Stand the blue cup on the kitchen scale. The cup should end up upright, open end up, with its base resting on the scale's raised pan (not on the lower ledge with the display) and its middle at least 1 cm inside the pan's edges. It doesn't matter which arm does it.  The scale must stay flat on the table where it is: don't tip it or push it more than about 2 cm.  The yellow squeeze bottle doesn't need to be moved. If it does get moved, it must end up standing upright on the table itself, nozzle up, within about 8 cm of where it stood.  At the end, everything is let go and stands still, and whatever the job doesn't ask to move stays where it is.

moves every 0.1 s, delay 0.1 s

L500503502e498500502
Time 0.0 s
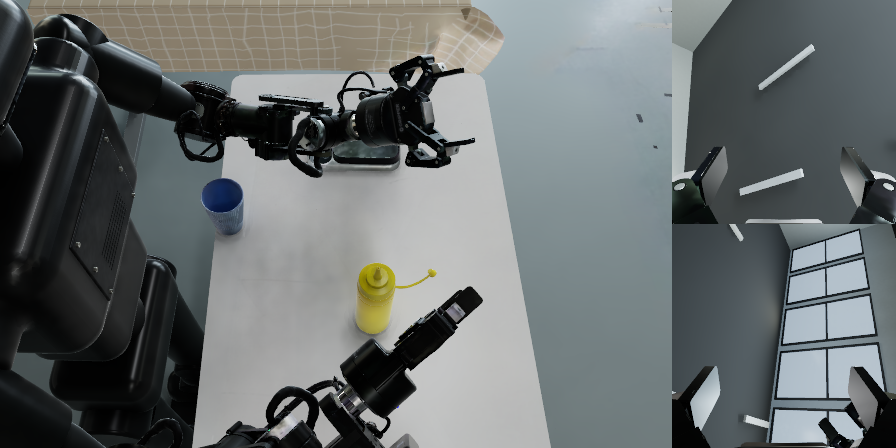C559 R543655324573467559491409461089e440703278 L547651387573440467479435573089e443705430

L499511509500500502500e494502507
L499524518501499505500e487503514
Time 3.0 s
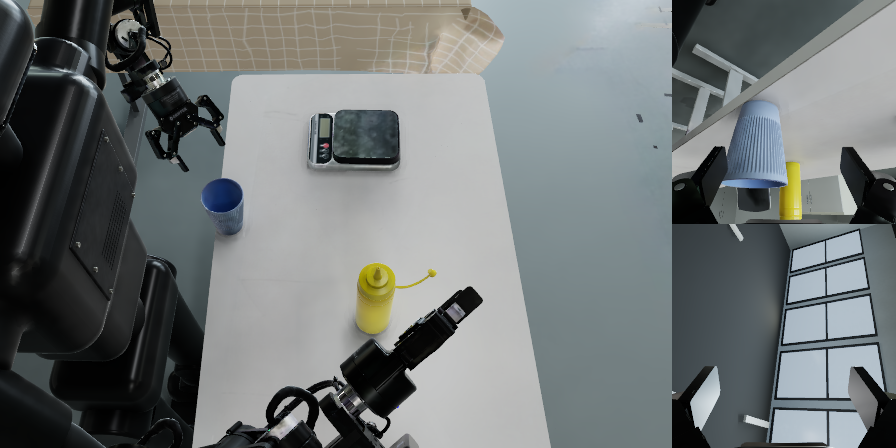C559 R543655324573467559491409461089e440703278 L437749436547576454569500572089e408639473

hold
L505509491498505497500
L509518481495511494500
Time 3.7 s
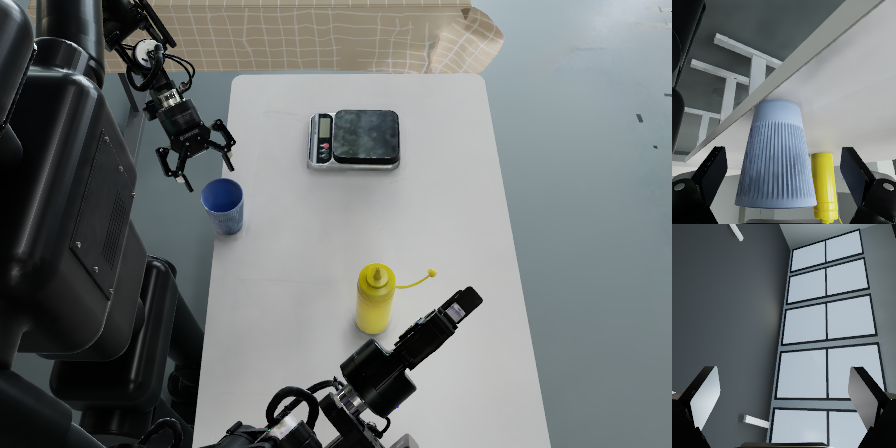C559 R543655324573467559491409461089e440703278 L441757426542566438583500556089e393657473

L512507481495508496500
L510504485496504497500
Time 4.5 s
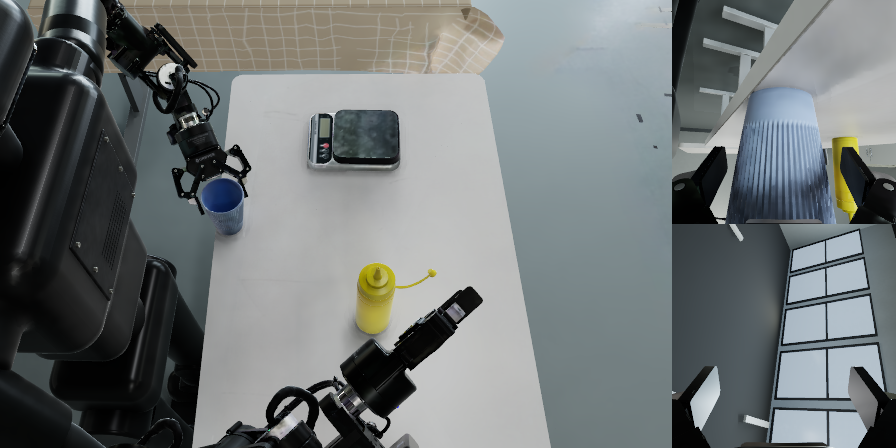C559 R543655324573467559491409461089e440703278 L447761414538556427589500546089e393671471

L504501494498501499500
L503501493
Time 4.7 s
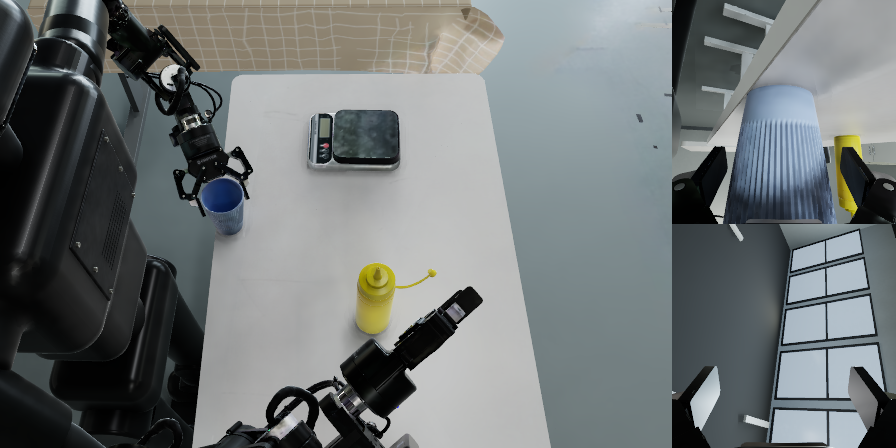C559 R543655324573467559491409461089e440703278 L448761413538555426589500545089e395672472

L502501496
L500500498
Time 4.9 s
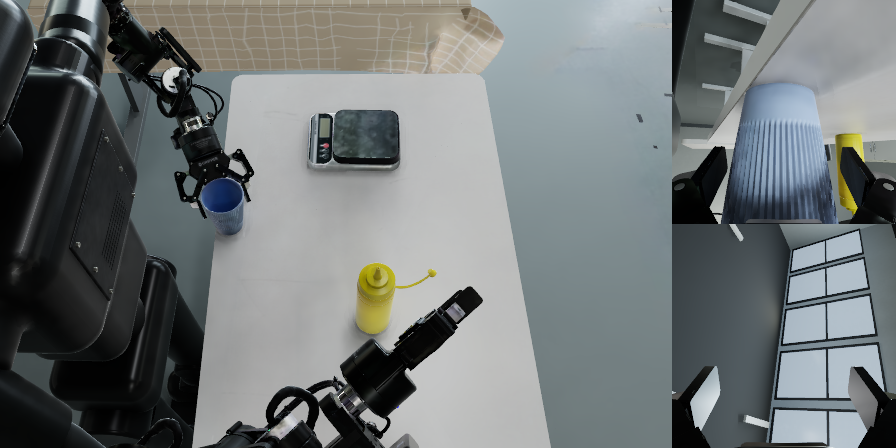C559 R543655324573467559491409461089e440703278 L448761412538554425589500545089e395673471

hold
hold
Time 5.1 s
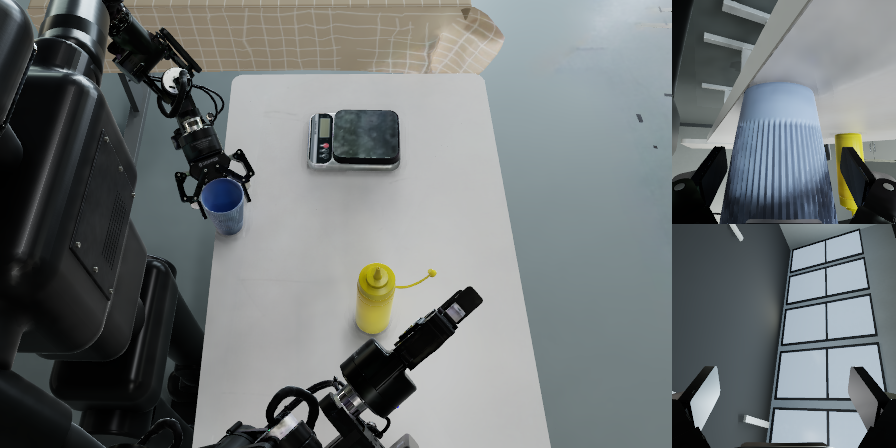C559 R543655324573467559491409461089e440703278 L448761412538554425589500545089e395673471

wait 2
L499500499500501500460
L500500500500501500460
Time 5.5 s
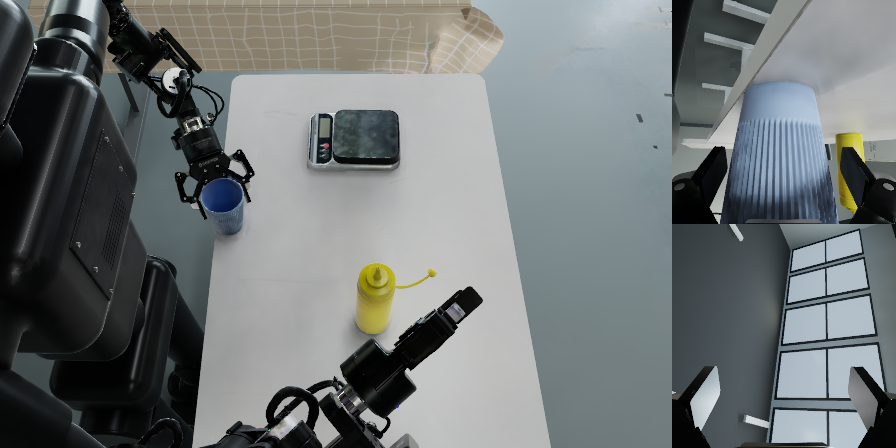C559 R543655324573467559491409461089e440703278 L448761412538554425589500545078e395673471

L500500500500500500460
L501500500500500500460
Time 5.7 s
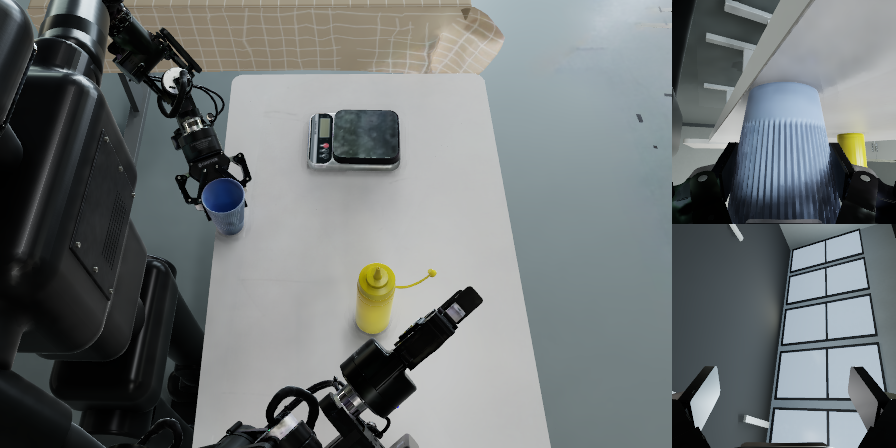C559 R543655324573467559491409461089e440703278 L448761412538554425589500545072e395673471

L500500500500500500460
L500500500500500500460
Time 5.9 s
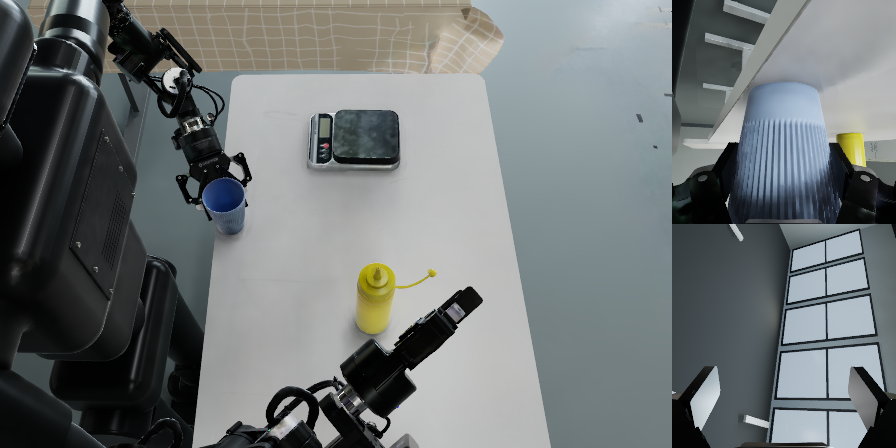C559 R543655324573467559491409461089e440703278 L448761412538554425589500545072e395673471

L502486501
L503471503
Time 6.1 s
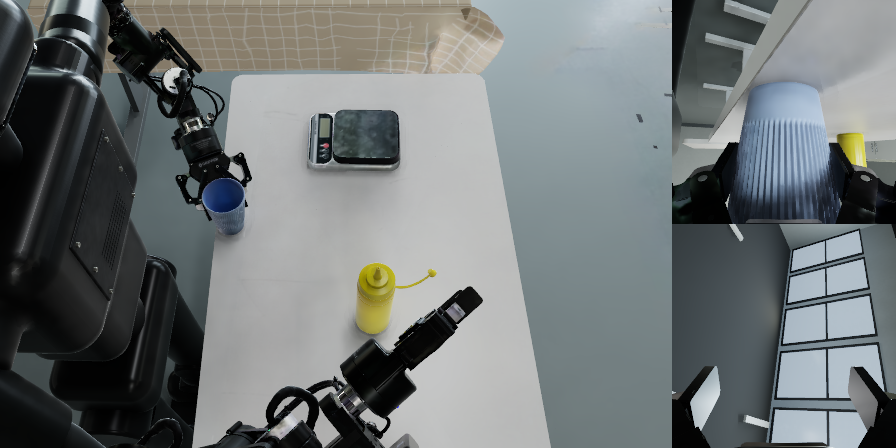C559 R543655324573467559491409461089e440703278 L448760412538554425589500545072e395672472

L507465507
L509467509
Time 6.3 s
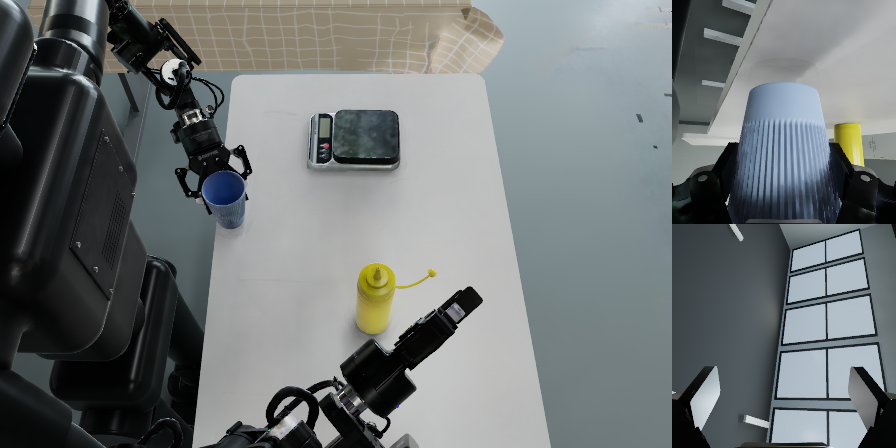C559 R543655324573467559491409461089e440703278 L450753412538553425589500545072e396666473

L506481506
L500494502
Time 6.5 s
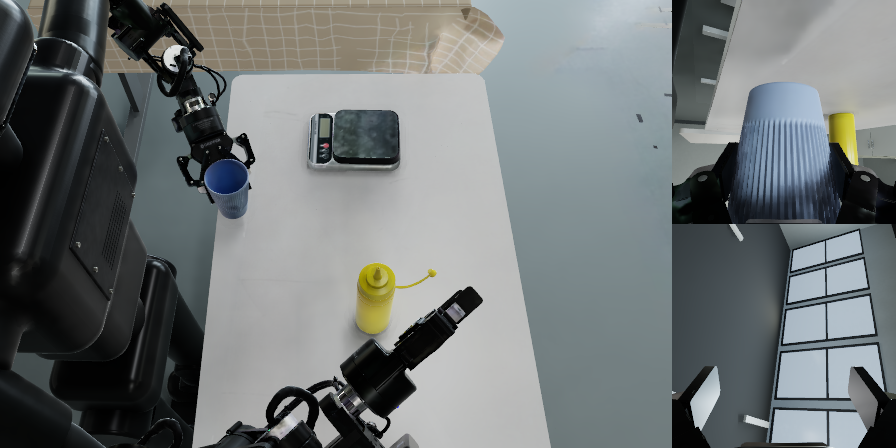C559 R543655324573467559491409461089e440703278 L452748414538554425589500545072e398661474

hold
hold
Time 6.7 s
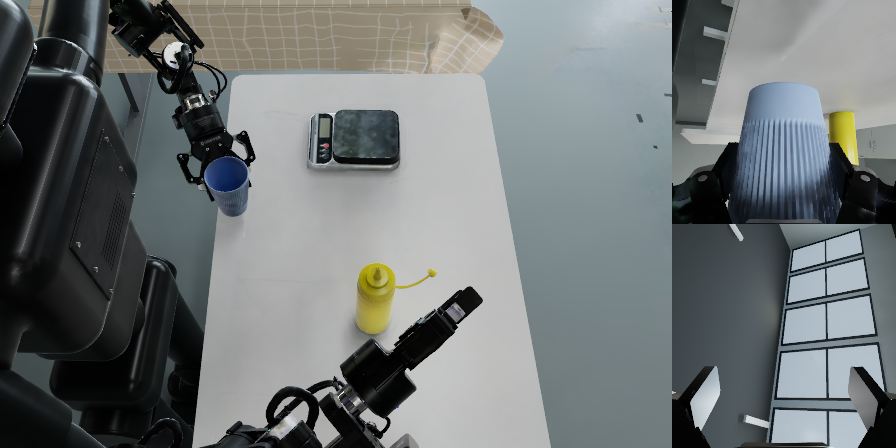C559 R543655324573467559491409461089e440703278 L451747414538554425589500545072e398659475

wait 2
L513498509500496500490
L525496518500492499490
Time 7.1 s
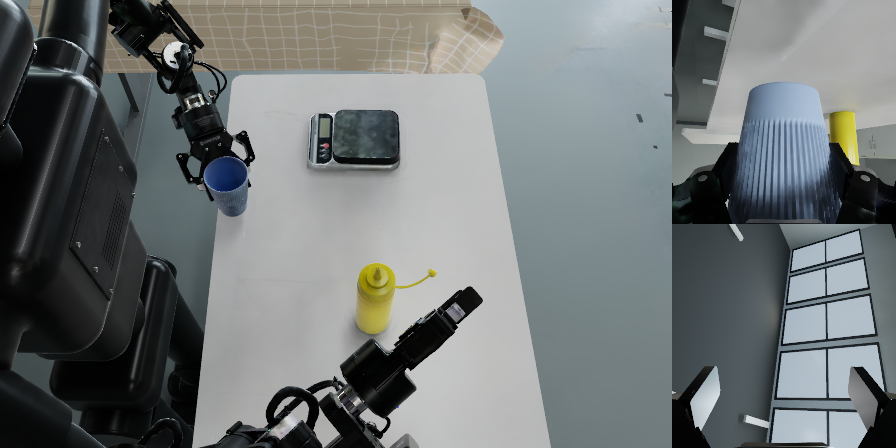C559 R543655324573467559491409461089e440703278 L452747415538554425589500546072e398659475

L530496523500491499490
L530496523500491500490
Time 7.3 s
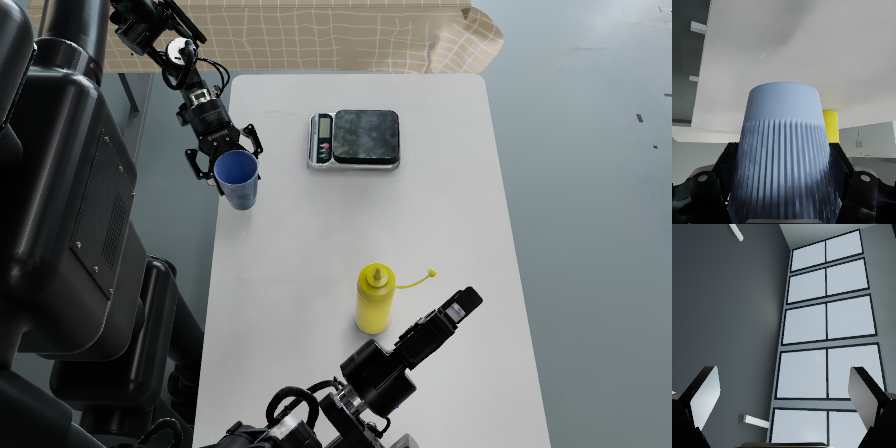C559 R543655324573467559491409461089e440703278 L457746419543553427586500551072e399659475

L531496523501491499490
L530496522501492499490
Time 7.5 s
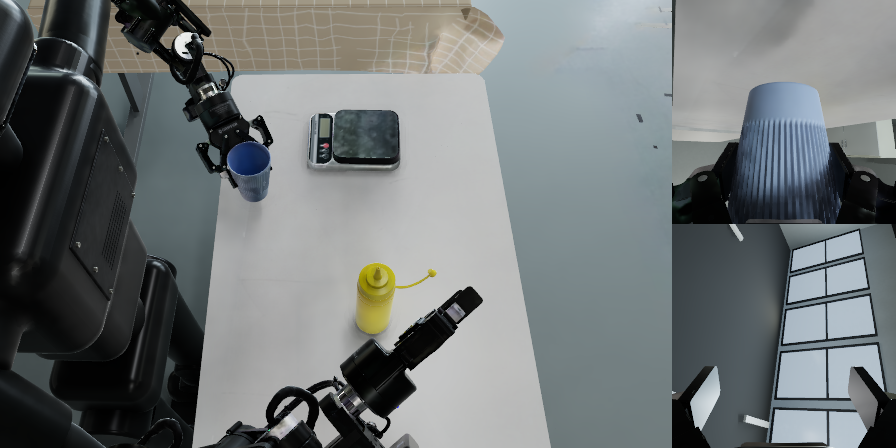C559 R543655324573467559491409461089e440703278 L463745423548553430582501557072e399660475

L530497522500492500490
L532497523500491499490e510503501
